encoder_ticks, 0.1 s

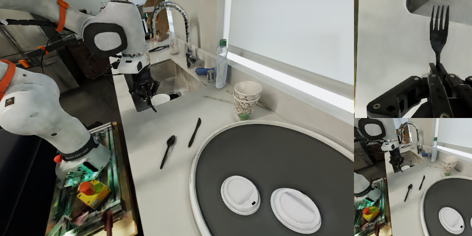R joints 6 -31 1 -165 2 131 85, 313 43 80, -7 2 -100, 98 17 -7, 6. Camera 276 -495 435, 20 71 -67, 91 -39 -15
2121,1700,2054,175,2066,3539,3018,6

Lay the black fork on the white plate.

2205,1815,2116,283,2085,3552,2989,0
